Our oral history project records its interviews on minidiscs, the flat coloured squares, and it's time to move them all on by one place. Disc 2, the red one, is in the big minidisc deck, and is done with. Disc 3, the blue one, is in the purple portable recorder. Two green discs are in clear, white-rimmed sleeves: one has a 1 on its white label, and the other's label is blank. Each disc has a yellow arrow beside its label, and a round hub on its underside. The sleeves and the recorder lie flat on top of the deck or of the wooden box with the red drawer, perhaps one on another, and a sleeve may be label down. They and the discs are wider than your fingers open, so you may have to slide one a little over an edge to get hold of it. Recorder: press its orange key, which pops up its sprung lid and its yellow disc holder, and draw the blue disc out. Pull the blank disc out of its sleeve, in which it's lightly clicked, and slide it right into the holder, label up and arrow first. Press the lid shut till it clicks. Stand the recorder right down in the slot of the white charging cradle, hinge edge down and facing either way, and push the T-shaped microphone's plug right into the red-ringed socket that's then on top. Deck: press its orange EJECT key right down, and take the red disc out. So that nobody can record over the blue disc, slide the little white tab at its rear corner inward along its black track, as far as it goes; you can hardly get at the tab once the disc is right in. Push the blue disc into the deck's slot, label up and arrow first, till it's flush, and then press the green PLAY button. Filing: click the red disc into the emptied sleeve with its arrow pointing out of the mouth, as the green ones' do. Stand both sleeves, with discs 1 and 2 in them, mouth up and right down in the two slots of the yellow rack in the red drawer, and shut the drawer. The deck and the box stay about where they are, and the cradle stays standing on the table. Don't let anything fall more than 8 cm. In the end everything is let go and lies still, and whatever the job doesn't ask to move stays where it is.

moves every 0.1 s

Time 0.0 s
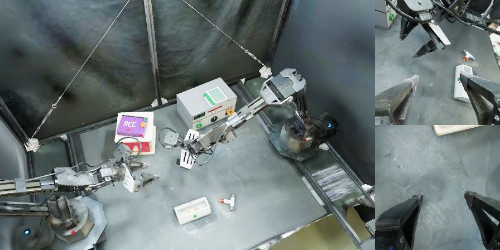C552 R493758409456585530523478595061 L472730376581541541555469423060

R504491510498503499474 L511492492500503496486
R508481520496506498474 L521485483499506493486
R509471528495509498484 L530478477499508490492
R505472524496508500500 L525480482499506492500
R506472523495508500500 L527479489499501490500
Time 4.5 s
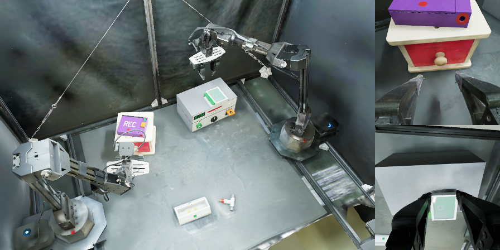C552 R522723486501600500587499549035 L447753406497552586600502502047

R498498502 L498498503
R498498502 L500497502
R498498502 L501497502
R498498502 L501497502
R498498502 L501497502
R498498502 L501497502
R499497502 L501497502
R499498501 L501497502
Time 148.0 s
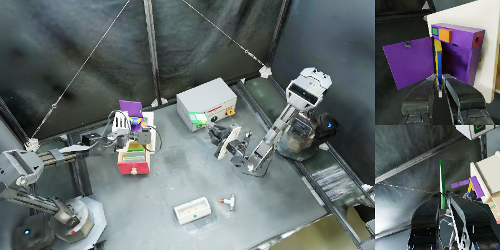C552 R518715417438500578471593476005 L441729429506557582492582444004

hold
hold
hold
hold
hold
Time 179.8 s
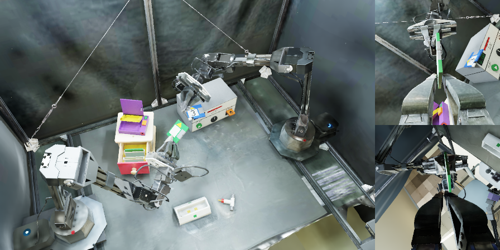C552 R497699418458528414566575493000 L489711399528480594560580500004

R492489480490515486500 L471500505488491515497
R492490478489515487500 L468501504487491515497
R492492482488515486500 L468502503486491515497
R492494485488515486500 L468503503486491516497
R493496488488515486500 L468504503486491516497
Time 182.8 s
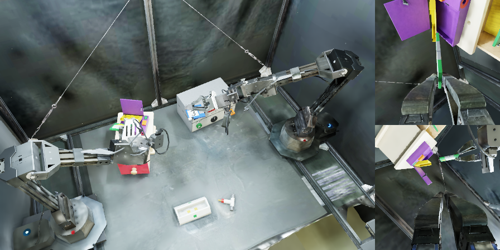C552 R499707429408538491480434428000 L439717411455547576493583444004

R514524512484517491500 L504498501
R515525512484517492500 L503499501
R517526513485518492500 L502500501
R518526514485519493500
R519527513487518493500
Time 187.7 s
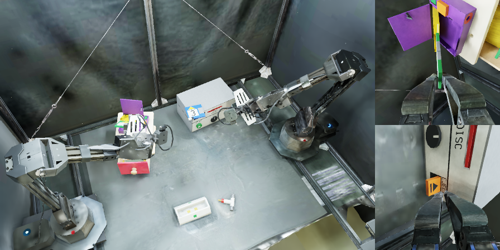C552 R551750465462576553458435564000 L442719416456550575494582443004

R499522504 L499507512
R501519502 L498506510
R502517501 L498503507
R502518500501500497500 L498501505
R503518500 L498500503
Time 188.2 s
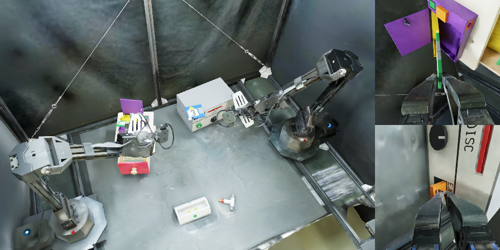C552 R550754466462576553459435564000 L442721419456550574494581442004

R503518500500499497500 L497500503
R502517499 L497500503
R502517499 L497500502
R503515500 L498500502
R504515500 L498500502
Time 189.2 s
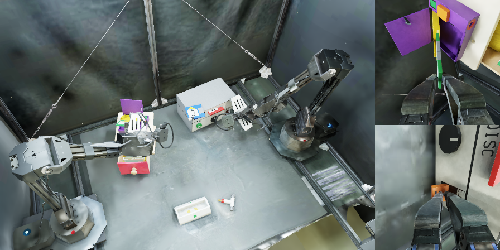C552 R549760466461576553458435563000 L442721419456550574495581442004

R504509499
R505509499
R504508499
R504508499
R504508499
R504508499
R504508499
R504507500
R503504500
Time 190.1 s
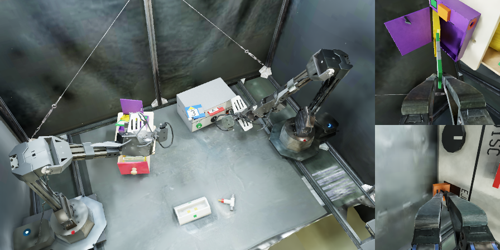C552 R550761466462576553458435563000 L442721419455550574495581442004

R502503500
R502504499
R502504499
R502504500
R502504500
R502503500
R502503500
R502504500
R502504499
R502503500
R502505500 L500501502500501500497
R502506499 L500501503
R502506500 L499502504500502500497
R502506499 L499503504
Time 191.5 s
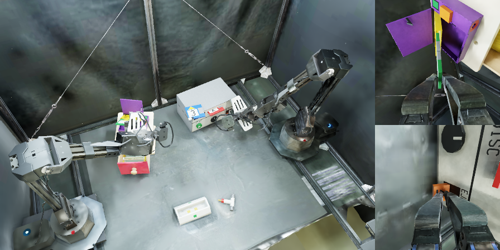C552 R550761466462576553459435563000 L442721420457550575495582442004

R503506500 L499504504
R503506499 L498504503
R503506499 L498505503
R503506499 L499506503
R503506499 L498507503
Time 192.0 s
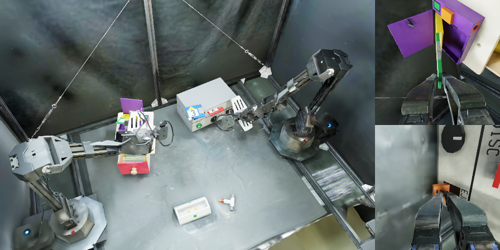C552 R550761466462576553459434563000 L442721422457550575495582443004

R503506500 L499507503
R503506499 L499507503
R503506499 L499507504
R503506500 L500505502
R503506499 L500504501
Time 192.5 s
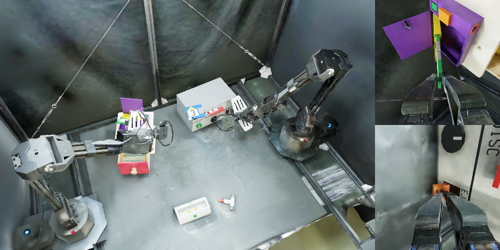C552 R550761466462576553459434563000 L442722423457550575495582442004

R503506500 L500503500
R503506499 L500503500
R502506500 L500503500
R502506500 L500503500
R503506500 L500502500
R503506500 L500502500
R503506500
R503506500
R503506500
R503506499
R503506500
R503506500
R502506500
R503506499
R503496500 L500498497
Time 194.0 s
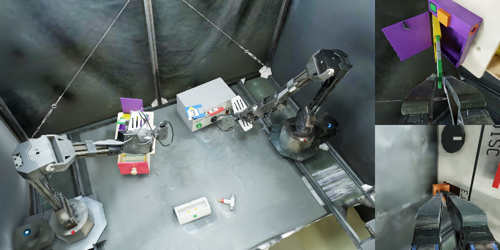C552 R549761466462575553459434563000 L442723423457550575494581442004

R504487500500499498500 L499496494
R503477500 L499494491
R501471500500500502500 L499492489
R501468494 L499491489
R501468490 L500492489
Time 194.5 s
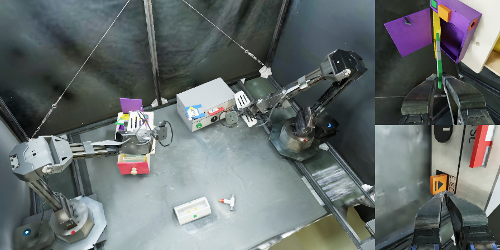C552 R553752466463577553456436563000 L441721421456550574496581442004

R500475489 L500494491
R498485493 L499493488
R496492496 L498490486
R495495498 L499492488
R494495499 L498493489499501501497
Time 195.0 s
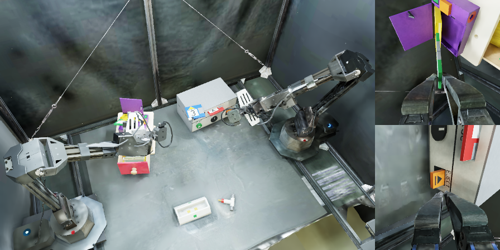C552 R554749464464577553457436563000 L441718418456551574496582442004

R494495499 L498493489
R494495499 L498493489499501500497
R494495499 L499494489
R494495499 L499496492
R494495499 L500499497
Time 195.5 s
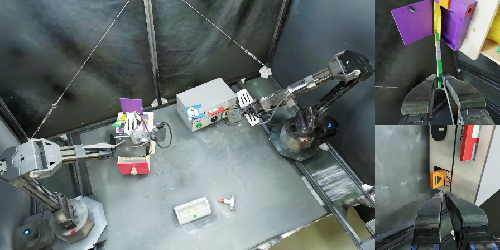C552 R554749464464577553457436563000 L441716415456552574497581442004

R494495499 L500502501
R494495499 L500504502
R494495499 L500504501
R494495499 L499503501
R495497499 L498502500
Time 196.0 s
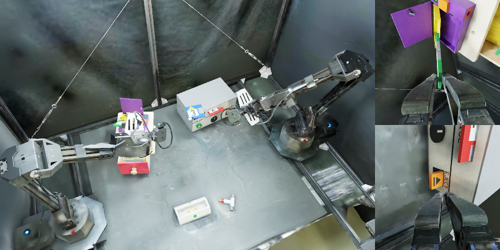C552 R553748463463576553457436563000 L441716415457552574497581441004

R496497499 L497501500
R498499499 L498501500
R499500500 L498501500
L498501500
L498501500
L498501500
L498501500
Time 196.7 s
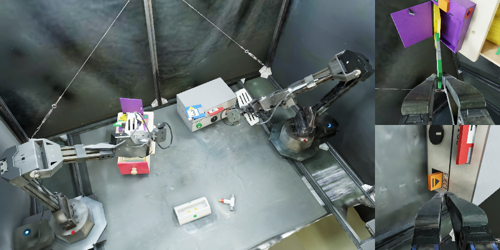C552 R553747463462576553457435563000 L441716415457552574496581442004

hold
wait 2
L500503505498500500497
L500505508
L500505508
L503504507
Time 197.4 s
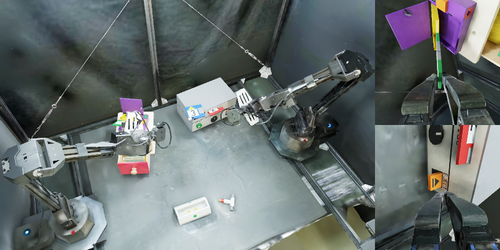C552 R553747463462576553457435563000 L440718417457552573495580440004

L504503507
L503503508499500499497
L503501507
L504500507
L505501506
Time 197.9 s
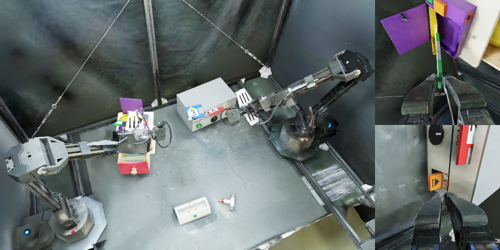C552 R553747463462576553457435563000 L440721420456553572495579439004

L505500505
L504498504
L503497503
L503496502
L503496502
L503496501
L503497501
L503496501
L504496501
L504497501
L504496502
L504496501
L503497501
L503496501
L504496502
L504496502
L503497501
L504496502502499498497
L504496502502498498497
L504496502502498498497
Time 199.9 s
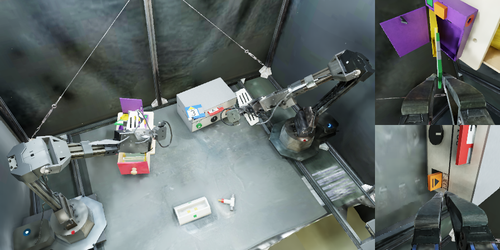C552 R553747463462576553457435563000 L441721421456553572495579439004

L504495502502498498497
L504496501
L503496501
L504496501
L504496501
L504496501
L504496501
L504496501
L504496501
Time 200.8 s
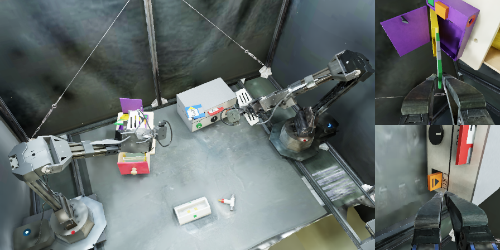C552 R553747463462576553457435563000 L441721421455553572495579439004

L504496501
L503497500
L502499500
hold
hold
L502499499
L502499499
hold
hold
L501500500
L503501499500501500497
L502501499
L502501499
L502501500
L502501499
hold
L502501499
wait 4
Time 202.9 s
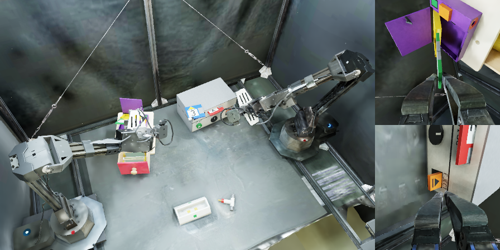C552 R553747463462576553457435563000 L441720421455552572497580440004

hold
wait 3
L500501501
L500502502
L500502503
L499503504
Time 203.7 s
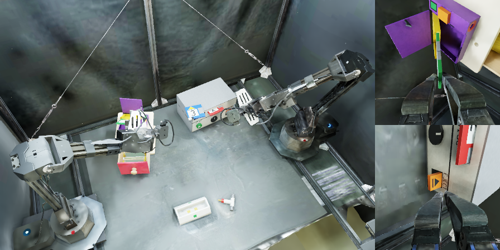C552 R553747463462576553457435563000 L442721421456552573496580440004

L499502504
L498502505
L498501505
L498502506
L497503506
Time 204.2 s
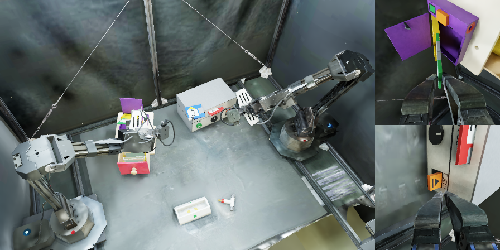C552 R553747463462576553457435563000 L443722422457552573495580440004

L497503506
L496503506
L496502506
L496501505
L496501504
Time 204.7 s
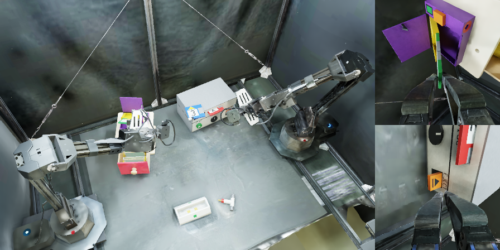C552 R553747463462576553457435563000 L443723423457552574495580440004

L496500503
L496500503
L496500503
L496500503
L496500503
L496500503
L496501502
L497500501
L498501500
hold
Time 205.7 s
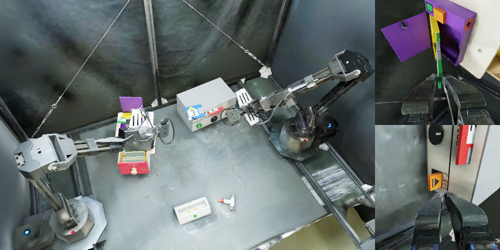C552 R553747463462576553457435563000 L442723424456552573496580440004

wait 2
L500499497
L500496494
L500494492
L500493490
L501492490
L502492489
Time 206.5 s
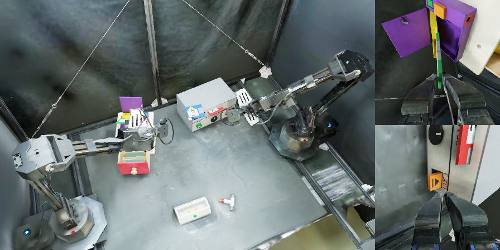C552 R553747463462576553457435563000 L442721422455552572498580440004

L501491488500501500497
L501490487501500500497
L500488485501498499497
L501487483502496498497
L501492490502497498497
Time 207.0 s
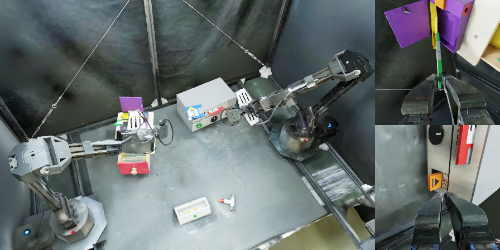C552 R553747463462576553457435563000 L441718418452552571500581441004

L503496497
L503499502
L503500502
L502499501
hold
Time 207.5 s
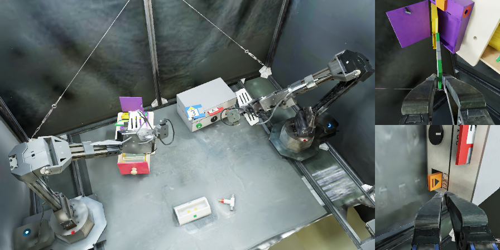C552 R553747463462576553457435563000 L442718418453552571502581442004

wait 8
L502501504499499500497
L503502508
L501503508498499501497
L500505507
L501506506
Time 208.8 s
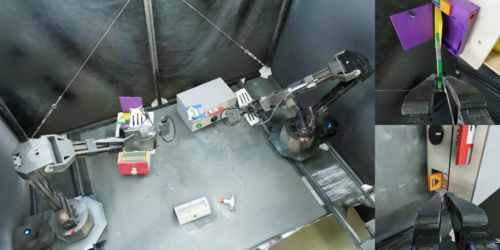C552 R553747463462576553457435563000 L443718420452552571502581442004

L501506507
L500506505
L500505505
L500505505
L499503504
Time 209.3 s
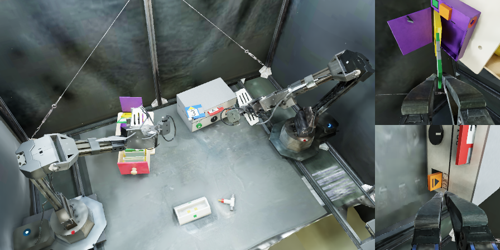C552 R553747463462576553457435563000 L443720422452552570502581441004

L499502503
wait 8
L500501500
L500502500500500501497
L500502500
hold
